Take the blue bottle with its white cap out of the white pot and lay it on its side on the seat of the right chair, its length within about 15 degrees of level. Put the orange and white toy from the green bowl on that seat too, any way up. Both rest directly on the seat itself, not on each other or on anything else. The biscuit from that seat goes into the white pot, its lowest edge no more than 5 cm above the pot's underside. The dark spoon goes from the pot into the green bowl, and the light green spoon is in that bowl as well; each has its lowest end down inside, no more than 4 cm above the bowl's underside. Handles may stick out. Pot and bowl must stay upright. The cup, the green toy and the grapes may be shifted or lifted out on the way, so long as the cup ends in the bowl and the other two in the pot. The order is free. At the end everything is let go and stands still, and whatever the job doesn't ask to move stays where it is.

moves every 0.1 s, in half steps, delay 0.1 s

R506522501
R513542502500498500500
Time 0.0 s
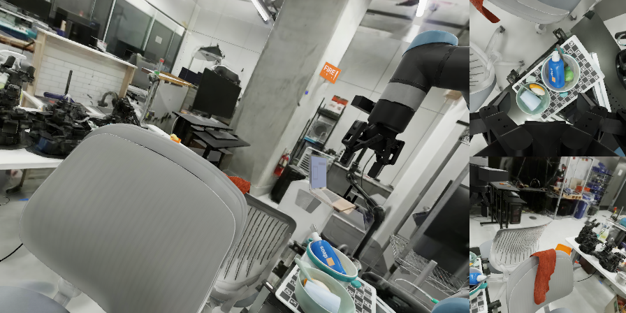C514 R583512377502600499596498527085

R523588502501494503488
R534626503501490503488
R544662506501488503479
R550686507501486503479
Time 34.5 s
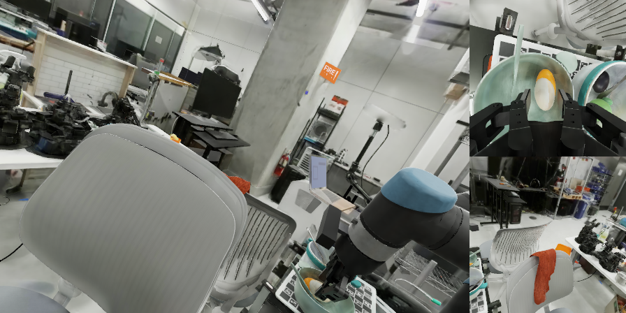C514 R585573351512594532535466587036

R503526504
R502518501
R500510500
R501506498
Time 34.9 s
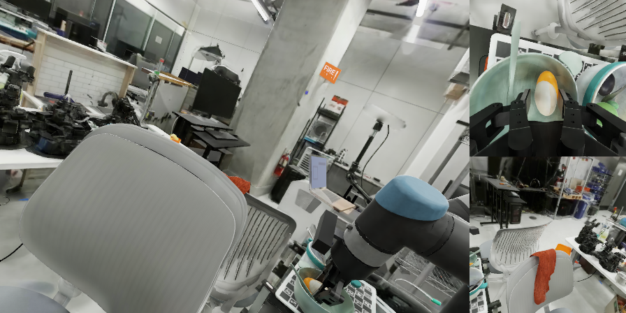C514 R585576352512594532535466587036

R501504498
R503504499
R503504499
R503504499
R501504498
R502504496
R502504496
R502504496
R502504496
R502504496
R502504496499498497464
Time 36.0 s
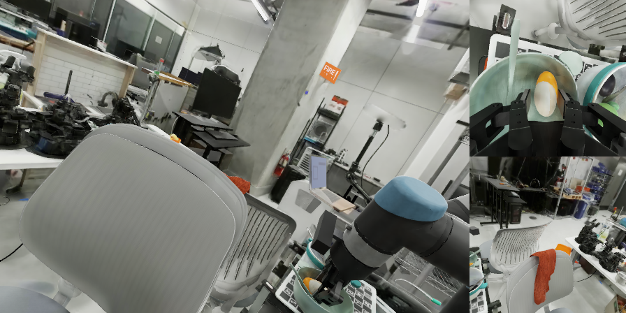C514 R585577352512594532535466587036

R502504496499498497464
R502504496499500497464
R502504496
R501502498498500499472
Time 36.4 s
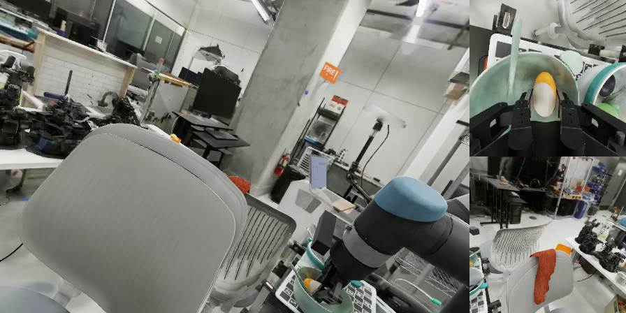C514 R585577352512594532535465587027

R501500498500500500473
R501500498500500500473
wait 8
R498484495
R496466489
R494440488
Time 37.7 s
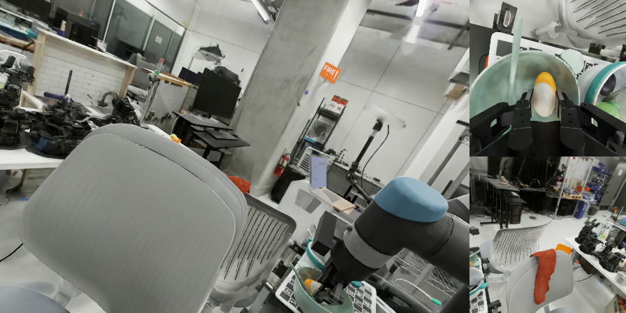C514 R585577352513594532535466587026

R494416490
R494382499
R496356509
R497358543496502503490
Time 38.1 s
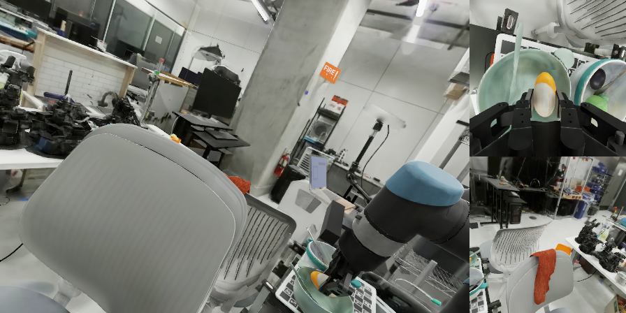C514 R585568350513594532535466587026

R498370572494504504490
R497398621490506506490
R498424661487510509490
R496444691486510511490
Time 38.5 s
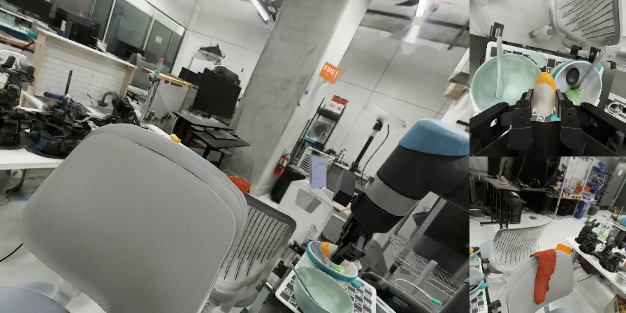C514 R584553358512595529536468588026

R497454712483512512490
R497460723483512512490
R498464730483512512490
R496472734483514512490
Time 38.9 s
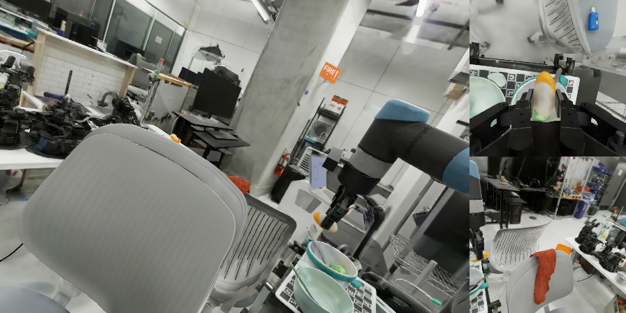C514 R584547381510597522541476588026

R495478735482514514490
R490500733482514514490
R484520730482514514490
R474554719482514514490
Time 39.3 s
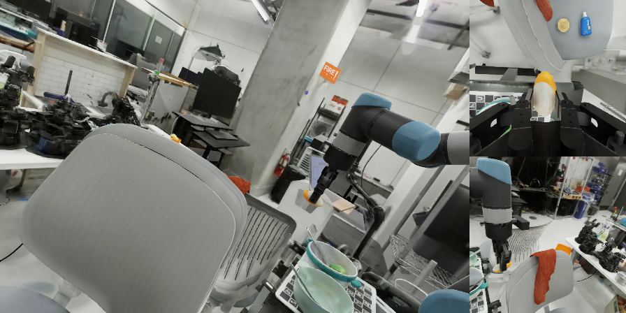C514 R583544408506599514547485587026

R465582710483512512490
R456616688486510511490
R449642669487508509490
R446666645489508508490
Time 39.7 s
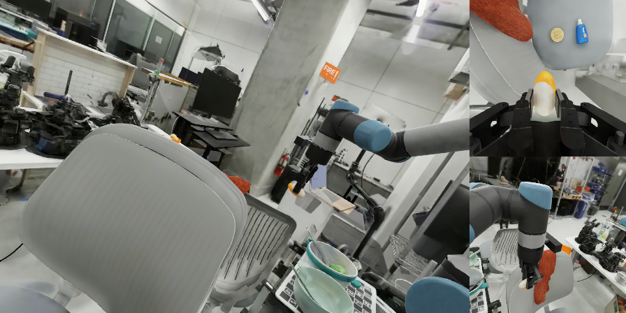C514 R579553433502600507552493585026

R441682627490508506490
R440692615490508506490
R437698607490508506490
R437702603490508506490
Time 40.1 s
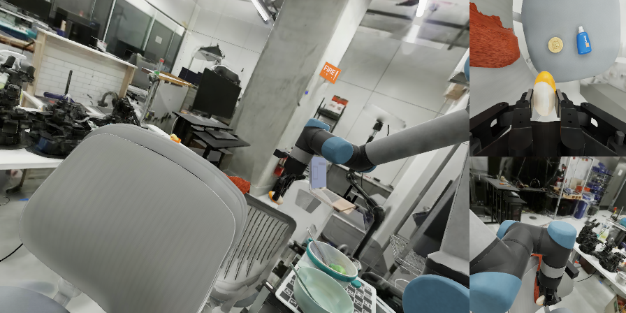C514 R572573448499600502555499583026

R436702600490506506490
R434702599492506507490
R434704599492506507490
R434704599492506507490
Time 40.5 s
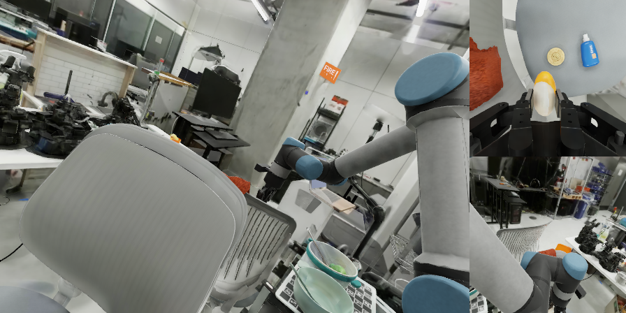C514 R564597460497600498557504582026

R435704597490508506490
R435704597490508506490
R435704597490508506490
R438698592490506506490
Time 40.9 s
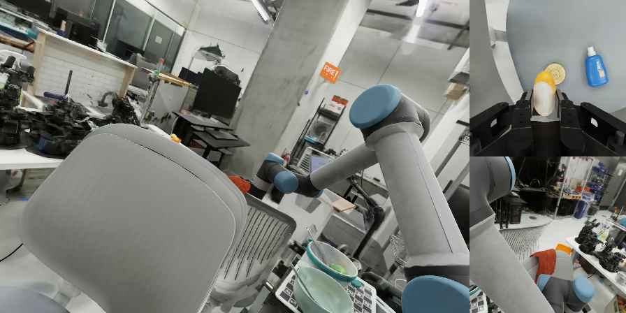C514 R556620472494600495560508580026

R439690588491506505490
R451660574493504505490
R460630560494504504490
R468592542
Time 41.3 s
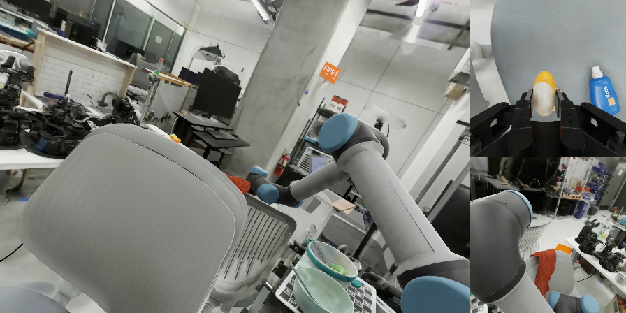C514 R549642483491599491561512578026

R476560531
R484568519
R490582511
R496606505
